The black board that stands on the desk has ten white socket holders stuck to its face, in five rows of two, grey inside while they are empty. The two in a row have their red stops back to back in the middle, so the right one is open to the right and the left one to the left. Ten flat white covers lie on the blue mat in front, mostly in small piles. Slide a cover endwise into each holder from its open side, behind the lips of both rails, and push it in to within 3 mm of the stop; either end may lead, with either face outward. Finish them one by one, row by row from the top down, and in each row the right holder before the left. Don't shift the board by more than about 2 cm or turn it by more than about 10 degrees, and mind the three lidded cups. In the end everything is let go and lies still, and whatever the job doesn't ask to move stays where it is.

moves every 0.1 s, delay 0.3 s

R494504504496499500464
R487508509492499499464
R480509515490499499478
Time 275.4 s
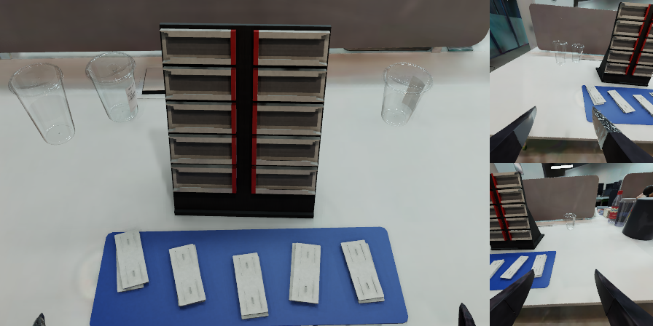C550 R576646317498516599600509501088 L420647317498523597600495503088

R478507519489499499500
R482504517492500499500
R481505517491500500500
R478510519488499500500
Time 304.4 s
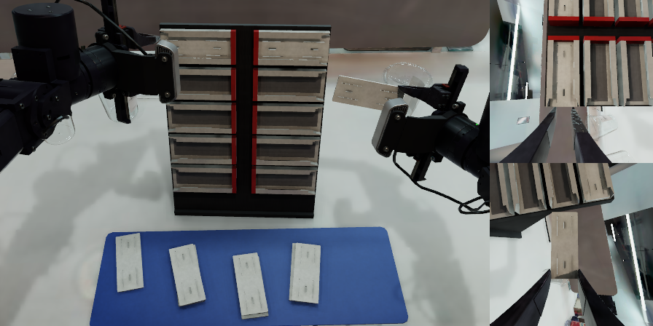C550 R553623390454524585521409537038 L470607401552530580498594466025

hold
hold
L502500499
hold
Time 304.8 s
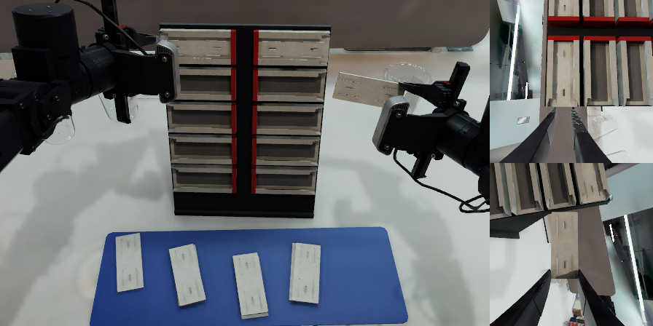C550 R553622390453522586521409535038 L470607401552530580498594466025

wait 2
R499500500 L499499497498497498500
R498500500 L496498495496494496500
R498501500 L491499490493489493528
R497501501 L487501487490486490528
R497501501 L485510482489483489517
R497502501 L479524481488479490500
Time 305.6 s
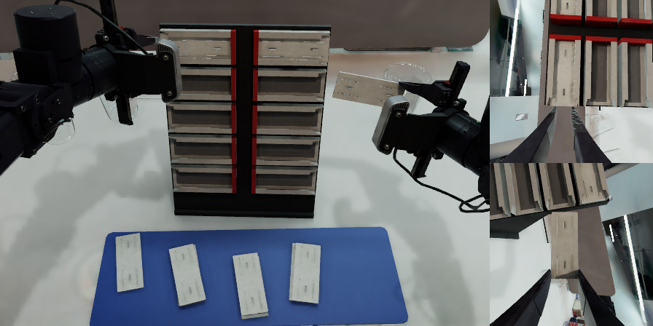C550 R552622390453522586521409535038 L469607400549531581503593463030

R496501501 L475526482489477490500
R494501501 L476523482491477489500
R495501501 L479513491495483493500
R496501501 L479514491495483494500
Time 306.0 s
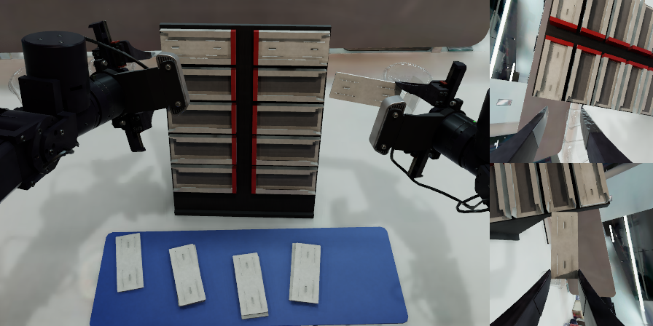C550 R551622390453522585521409535038 L469612392541536584522585452052

R496501502 L478520485493480493500
R496501501 L480515489495484495500
R497501501 L480515489495483494500
R498501501 L478520485493480493500
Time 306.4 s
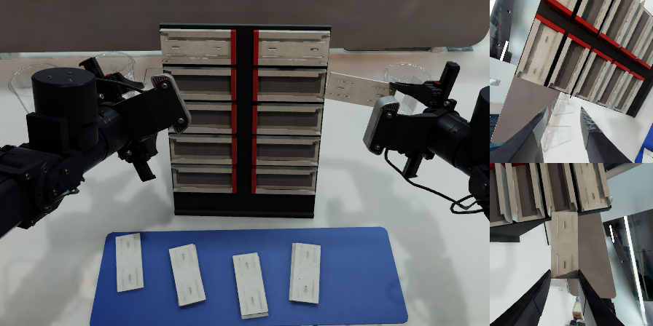C550 R549622390453522585521409535038 L466620385532540586539577449052

R499501501 L480515490494484495500
L480517488494483495500
R500501501 L478523483492481493500
L480518488494484496500
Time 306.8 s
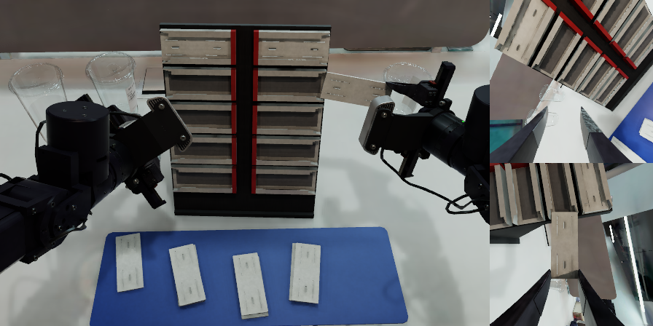C550 R548622391453522585521409535038 L464627378523545586554568450052

R500503500 L479518488494483495500
R499503499 L478523482492480493500
R499503499 L480518487494484496500
R499505499 L480519487493483496500
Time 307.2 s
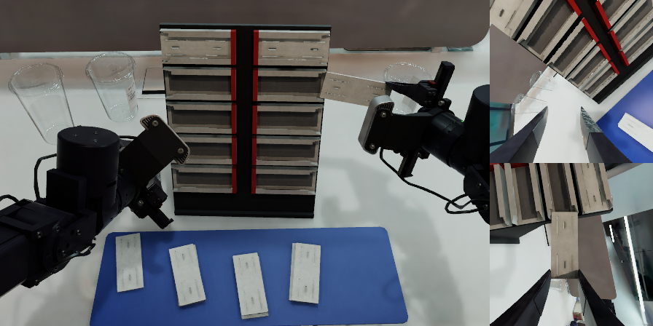C550 R548622391453522585521409535038 L461634372516551585566558453052

R500506499 L479524482492481494500
R500505499 L480520486493484497500
R499504499 L479520486493483496500
R499503499 L479523482492481494500
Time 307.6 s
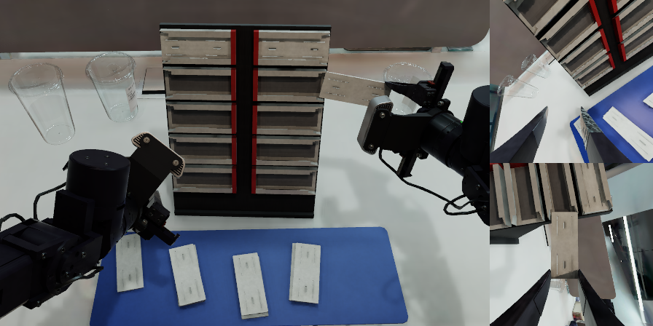C550 R548623391453522586521409535038 L459642365509557582578547459052

R499504499 L480519486494484497500
R499503500 L479519486494483497500
R499501500 L479524482493481495500
R499501500 L480520485494484498500
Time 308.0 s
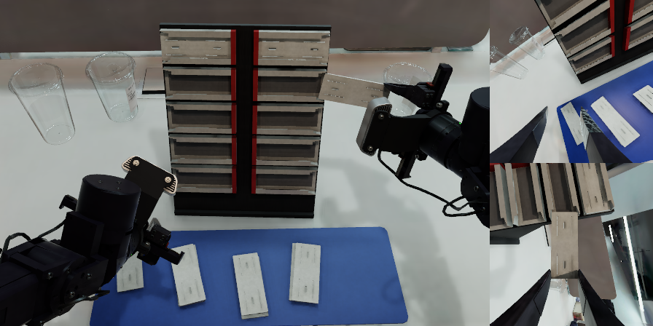C550 R547623391453522586521409535038 L457651358504565576588534467052

R499498501499499497490 L480519485493484497500
R499496502499498494490 L479522483493482496500
R499497501499498494490 L480520485493485498500
R499498500499498494490 L481517488494485498500
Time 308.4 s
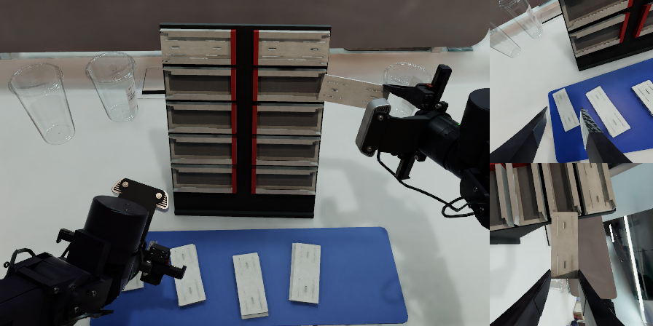C550 R547623391453522586521409535038 L455659352499571571595523478052

R499497500499498494490 L482517489494484498500
R499496501499497494490 L483519488493485498500
R499498500499498496490 L484513493495489501500
R499498500499498496490 L484511496495489500500
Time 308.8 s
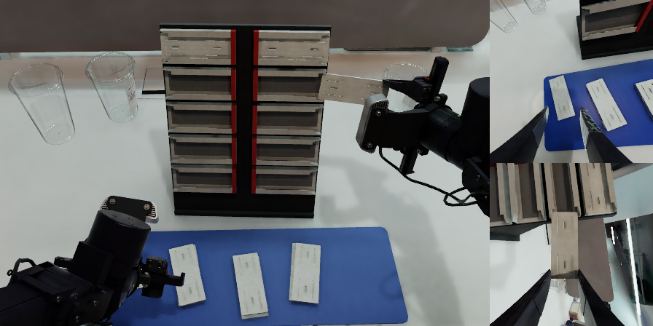C550 R547622392453526585515408536038 L453665346497576565599513490052

R499498500499498495490 L485512497494488499500
R499498500500498495490 L486511498494488499500
R499499500500498496490 L485510498495489500500
R499500500499498497490 L485506499497492502500
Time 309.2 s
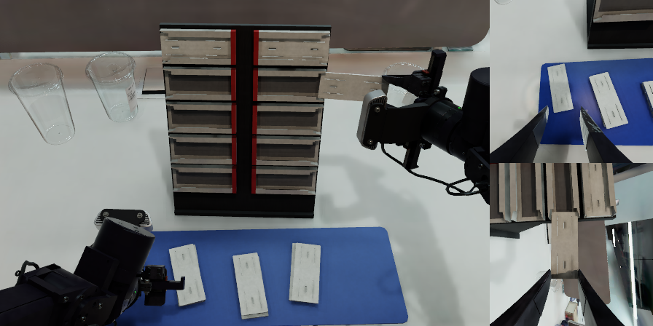C550 R547620392453528584509407537038 L452670343495581558600506500052

L485506500497491502500
L486507501496490500500
L485510500495488500500
L485507500496491501500
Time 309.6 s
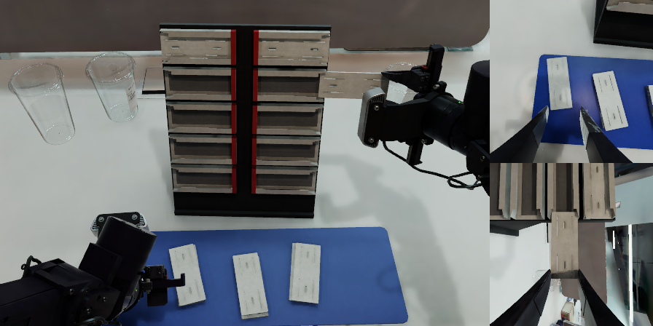C550 R547619392453530583505407537038 L452674342496584554600500507052

L485504500497494503500
L485502501499496504500
L486502501499496505500
L486502501499496505500
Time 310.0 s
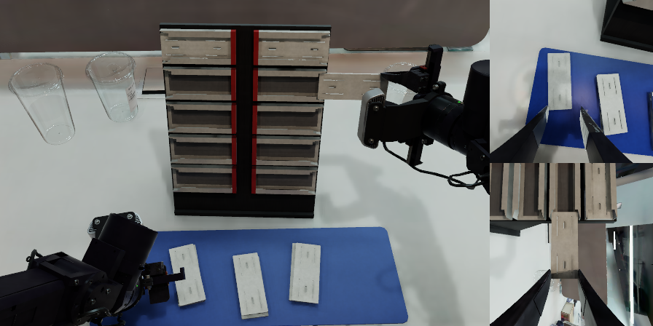C550 R546620392453531582504407537038 L452676342496587550599496515052

L485502500500496505500
L488500501500497505500
L493500500500498503500
L496500500
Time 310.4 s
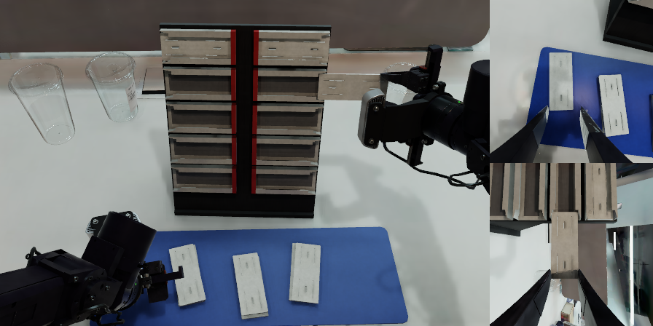C550 R546620392452531582504407537038 L450676342495587549599497517052

L498500500
hold
hold
hold
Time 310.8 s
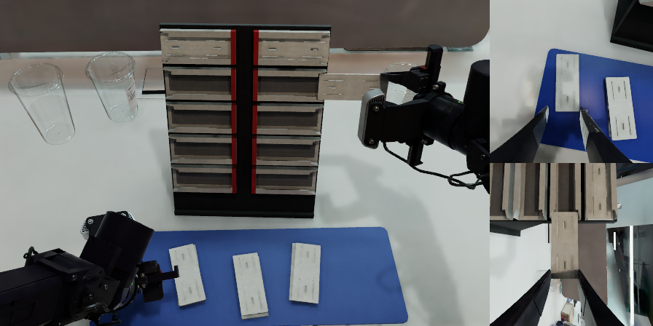C550 R546620392452531582504407537038 L448676342491587549598499519052

hold
R498499500 L502502502
R496499501501499501490 L505504504
R494499501 L505504504
R493499501 L504503503
R490499501 L502503503
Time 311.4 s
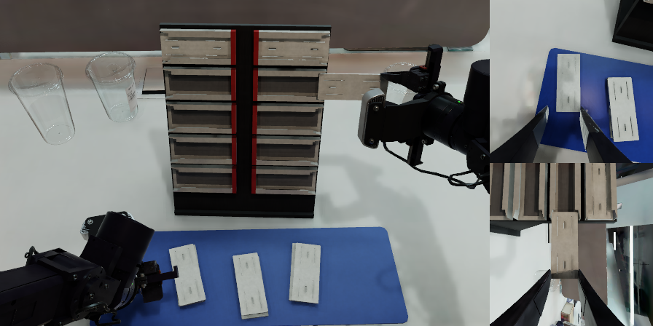C550 R546620392452531582504407537038 L448677342491587548598500519052

R489499502 L502503502
R487500501 L501503501
R486499501
R486500501
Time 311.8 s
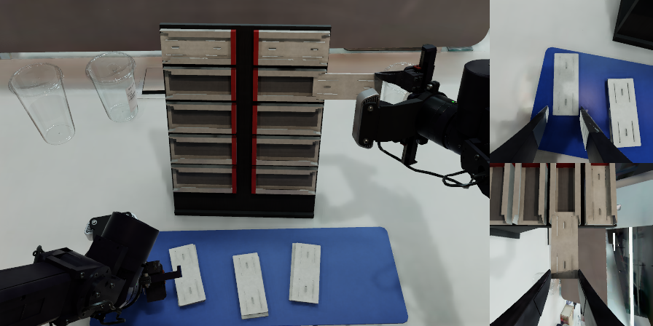C550 R544620393452531582504407537038 L449679342490587548598500519052

R485500501
R485500501
R485500502
R486500502 L501500500500500500476
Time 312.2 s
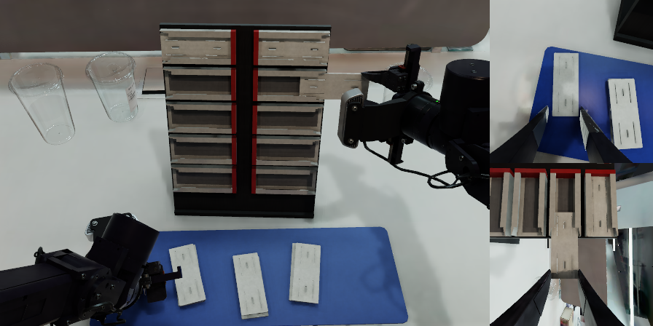C550 R539620393451530582504407537038 L449679343491587548598500519052

R487500501 L500500500500500500476
R489500501 L500499500500500500486
R490500501 L500497500500500500490
R491500501 L500493500502504503490
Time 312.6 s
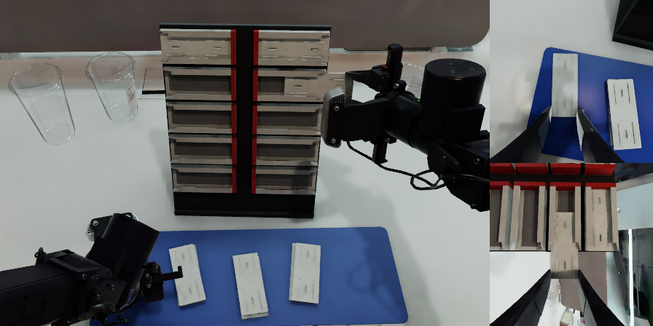C550 R533620393451530582504407536038 L449679343491587549598500519040

R492500501500500501490 L499489500505507505490
R495500501500500501514 L499484502509512508490
R498500500500500500514 L500480505511514510490
R508500500500500500510 L499476510512516510490
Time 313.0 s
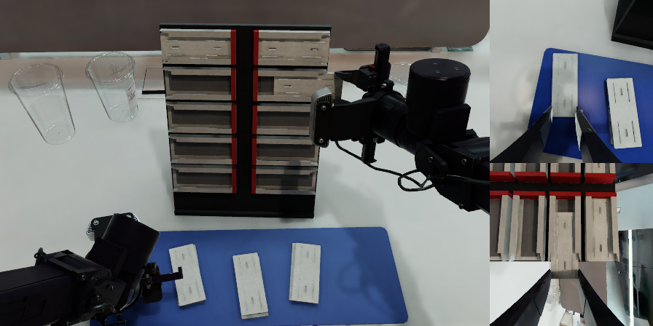C550 R530620393451530582503407536038 L449678342490586550599501517038

R517501500 L497475514513517510490
R519501500 L495474519513517511490
R518499500 L493472523513516511490
R509497499501500500471 L493471524513516511490
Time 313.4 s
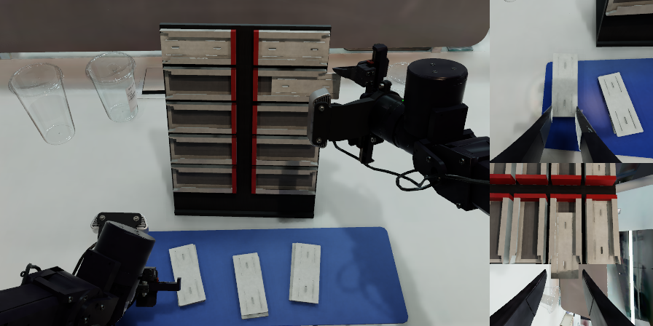C550 R530620393450530581503407537051 L449671344491579561599512500038

R500498499500499500471 L494471524513517511490
R495499499500500500484 L496471524512518510490
R491499499 L496471524512518510490
R489499500 L496470523513519510490
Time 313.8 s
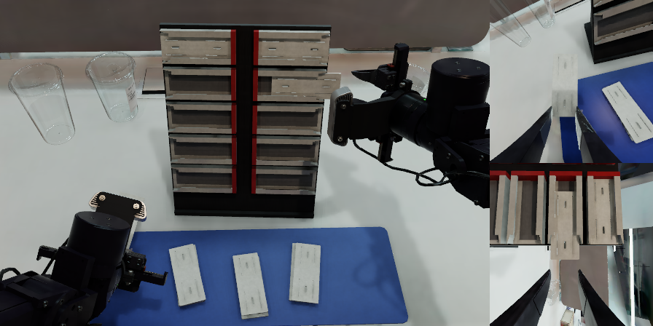C550 R536621394451531582504407537032 L446662352493568573595528484038

R490499501 L497468524513519510490
R491500501 L497468524514518510490
R491500501 L498468524514518510490
R491499501 L497468524514519510490
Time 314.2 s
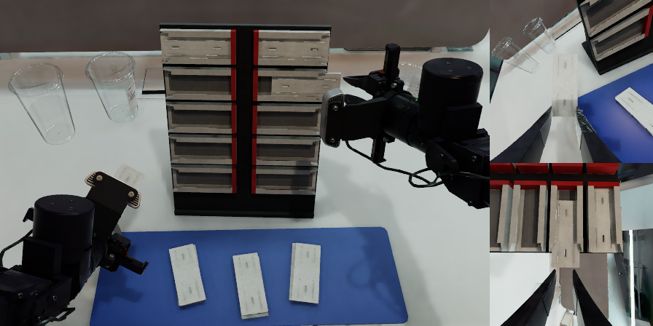C550 R533621394450531581503407537023 L443653360500558582585543469038

R492499501 L497468524514519510490
R494499501 L499469523514519511490
R495499501 L500469523514519511490
R496499501 L502470524513519510490
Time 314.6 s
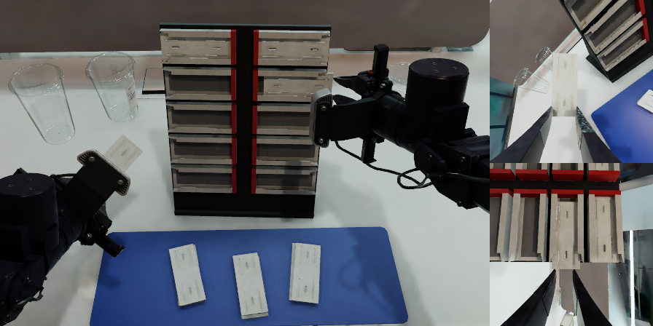C550 R529621394450531581503407537023 L440643368510546588571559461038

R496499501 L503471524513519510490
R498499501 L506473524514519511490
R499498501 L508475525514519511490
R499498501 L510477524513517510490
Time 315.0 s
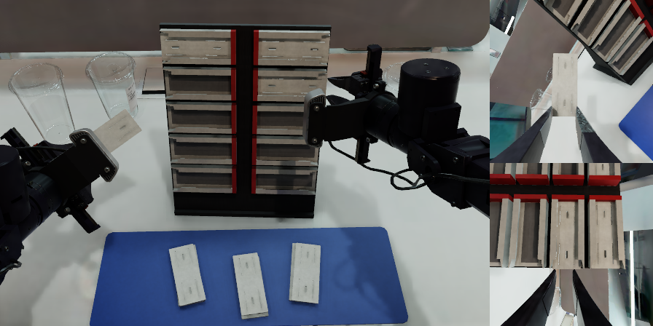C550 R528621394450531581503407537023 L439634377523537590553573456038

L510480520512515508490
L509483516510513507490
L506486509507509504490
L506488507506507503490
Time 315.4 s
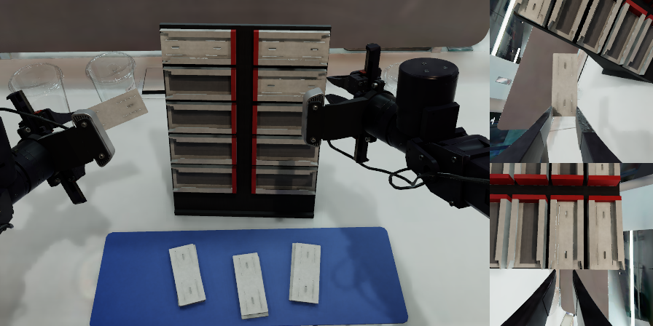C550 R527621394451531581503407537023 L441627386537529588534584458038

L506489507505507503490
L505490508505507503490
L504490506505507502490
L505491505504506502490
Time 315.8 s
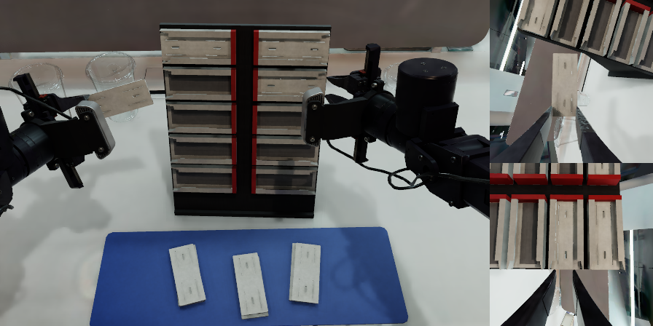C550 R527621394451531582504407537023 L443624390543526586525589461038

L505490505504506502490
L505490506504506502490
L504492504503505502490
L503494501502504501490
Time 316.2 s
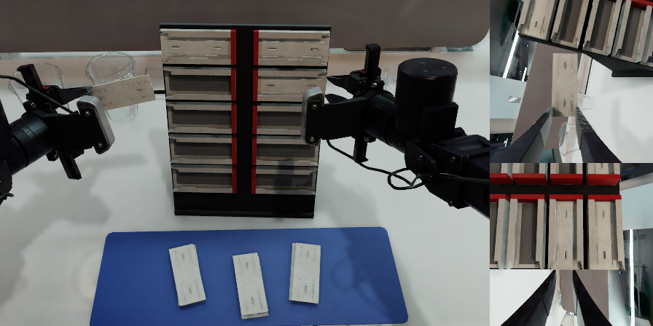C550 R527621394451531582504407537023 L444623392547524585519591463038

L503494499502503500490
L502495499502503500490
L502494499502502500490
L502494499502502499490
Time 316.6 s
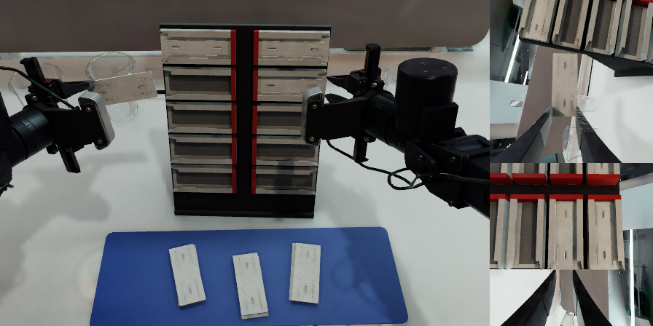C550 R527621394451531582504407537023 L445622394549524584516592464038

L502494499
L501495500
L500497500
L500497500
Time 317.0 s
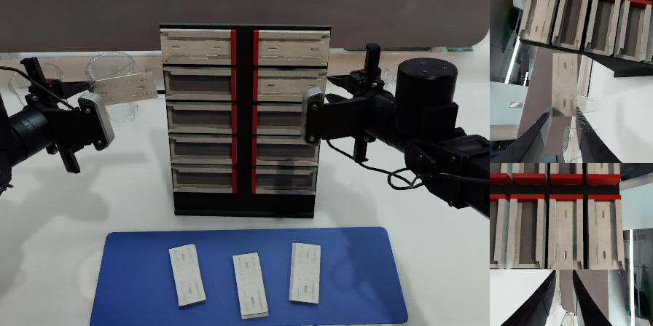C550 R527621395451531582504407537023 L445622394550523583516592465038

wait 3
R502500497499502502500 L501499500
R504499495497505504500
R507499491494510508500 L502499500499499501490
R510499487491514511500 L503499500
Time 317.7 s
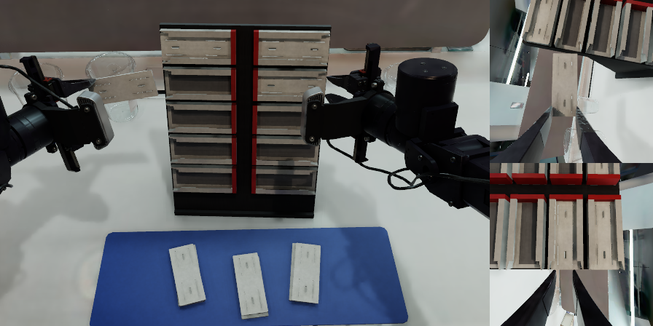C550 R527621394451531582504407537023 L445621394551522583516592465038

R509507482490517512529 L502501500
R509516479489518511529 L502503500
R505522476489518511516 L504503500
R504523475489519511500 L506503499
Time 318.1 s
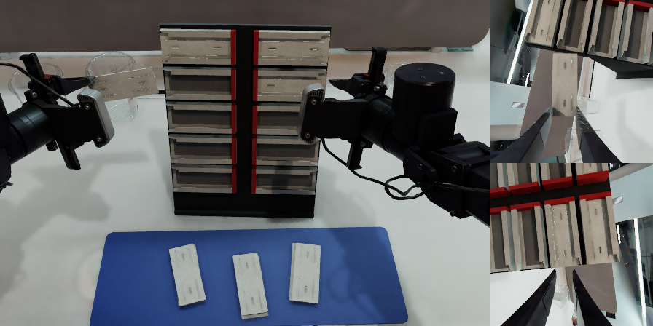C550 R528620391457531585518411542029 L445620394551522583516593466038

R503523474490519512500 L507503500
R503523474490519512500 L506503500
R503523474490519511500 L505503500
R504524474490519511500 L503503501
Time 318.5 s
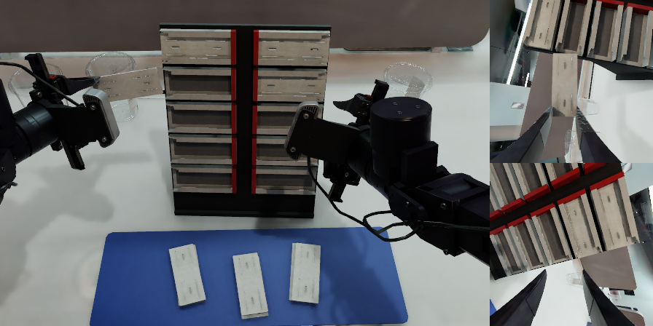C550 R527628381469538587538421548051 L447620394551522583516593466038

R504526473489519511500 L502503501
R504526473489520511500 L501503501
R504526473490520510500 L500505500
R505526473490520510500 L500506500
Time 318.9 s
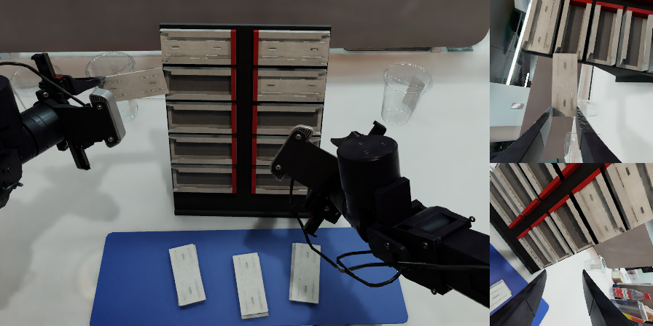C550 R525637370480545587558434548051 L449620394551523583516593465038

R505526472490519510500 L500507499
R505526472490519510500 L500508499
R505527472489519510500 L500506500
R505528473489520510500 L501505500
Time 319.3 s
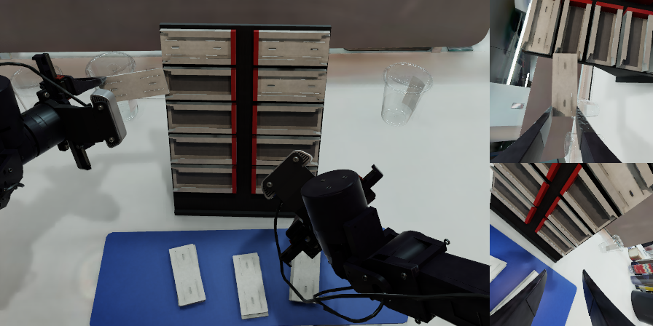C550 R524646360490554583576450542051 L449620394550522583516593466038

R505530473489520509500 L502504501
R505529473490519509500 L502504501
R505527473491519509500 L501502502499500504490
R506525475491518507500 L500499503499501506490
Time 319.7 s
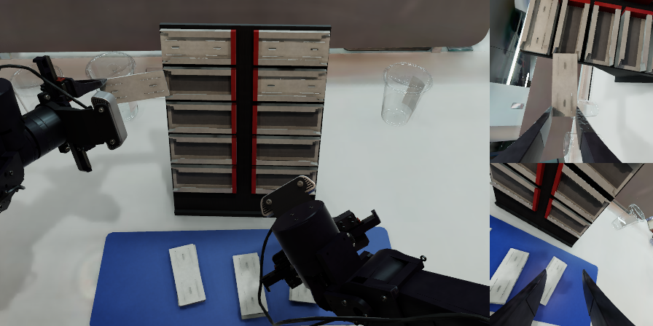C550 R522656349497565576589468531051 L450621394550522583516593466038

R509518483493514503500 L500501502499501506490
R509516487494513503500 L501500502499501506490
R507514490494513504500 L501499502500501506490
R506515489493511504500 L501499502500501506490
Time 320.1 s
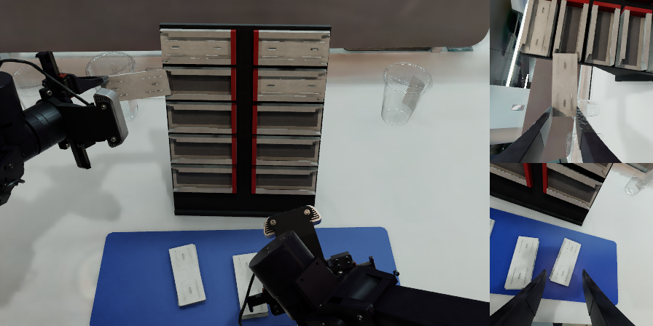C550 R520665339502573568597483516051 L450620394550525583512593465038

R507513492494511504500 L501499502500502506490
R507512495494511504500 L502499502500502506490
R508511497494510503500 L502499502500502505490
R509509498495509502500 L502500501500501504490
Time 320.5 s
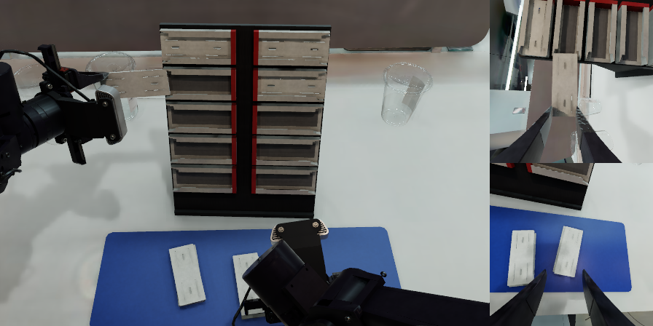C550 R520670335504579562600492504051 L450619394550528582505594465038

R510510498495509502500 L502501501
R509510498495509502500 L502502501
R509509498495509502500 L502502501
R509506499496506500500 L502502501
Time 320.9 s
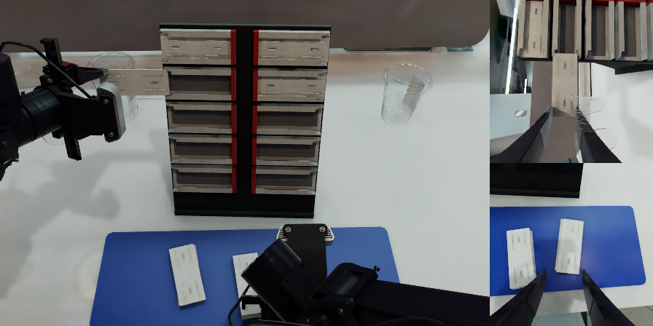C550 R520673334504583556600499493051 L450618395550531581499594465038

R510504499498503498500 L502502501
R510503499499502497500
R510502499499502496500
R510502499499501496500
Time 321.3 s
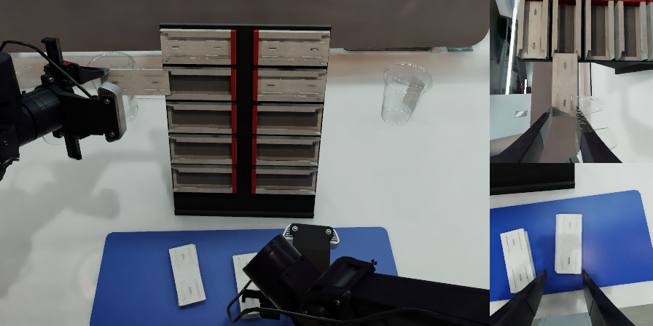C550 R520675333504585552599504486051 L450618395550531581499594465038

R510502499499501496500
R508502500500501497500
R506501499
R504500500
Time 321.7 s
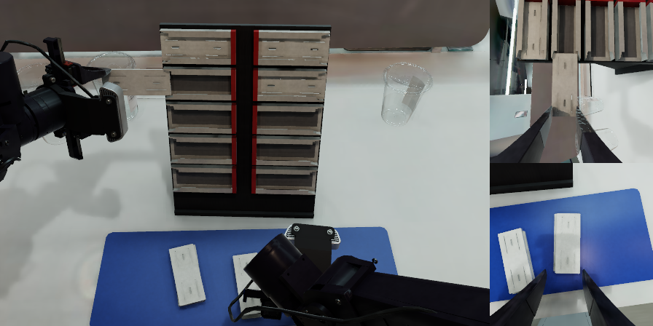C550 R520676333504586551599504485051 L451618395550531581499594465038

hold
hold
hold
hold
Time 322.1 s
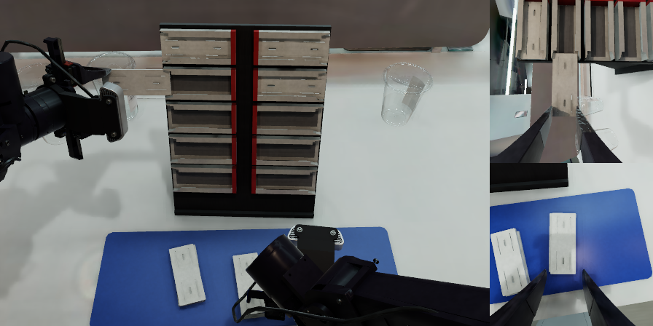C550 R522676333507586551599502484051 L451618395550531581498594465038

R498502502 L503501500500501500490
R497505504 L506501500500503499490
R497506504 L508501500
R497505504 L508499499
R497502503 L510499499
R498501502 L511500499
R498500501 L513500499
